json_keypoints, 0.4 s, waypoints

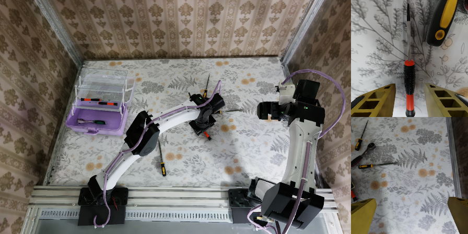R 281 -370 226, 57 -1 -82, 0 -100 1, 93. L 301 -114 19, 7 -11 -99, 56 -82 13, 34. Camera -150 -38 954, 48 5 -87, 2 -100 -5
{"right": {"points": [213.0, -369.6, 325.1, 280.8, -313.8, 225.7, 280.9, -426.7, 226.5]}, "left": {"points": [293.1, -101.3, 137.9, 316.1, -136.2, 22.3, 286.3, -92.1, 15.5]}}

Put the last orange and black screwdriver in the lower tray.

{"right": {"points": [213.2, -369.5, 325.0, 280.9, -313.6, 225.5, 281.0, -426.6, 226.4]}, "left": {"points": [292.1, -102.5, 133.6, 315.3, -138.4, 18.2, 285.0, -93.6, 11.1]}}
